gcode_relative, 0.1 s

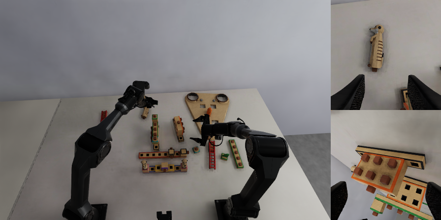R 383 -186 91, 44 64 -63, -89 24 -38, 91. L 502 79 185, 51 -6 -86, -14 -99 -1, 50. Camera -96 -35 887, 62 0 -79, -3 -100 -3

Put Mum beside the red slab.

T2 G91 G1 X7.6 Y5.5 Z-9.1 A0.1 B-0.4 C-0.6 S49.1
